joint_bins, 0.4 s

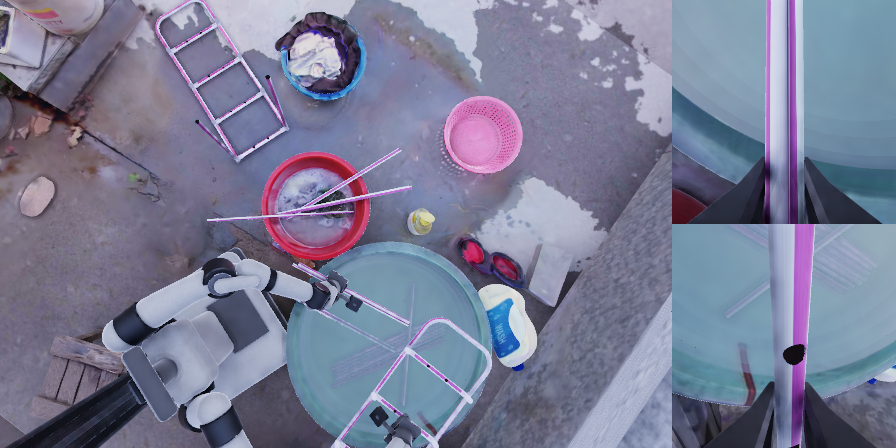R joints -52 84 -47 -70 -13 -42 -53, 411 -546 380, 29 1 -96, 91 31 28, 16. L joints -88 -5 -99 -62 88 46 -7, 458 -96 274, 18 -15 -97, -90 -42 -11, 21. Camera 523 29 1664, 3 4 -100, 83 -55 1

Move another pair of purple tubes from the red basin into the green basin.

128 128 128 128 128 128 128 0 171 83 115 185 91 126 104 0
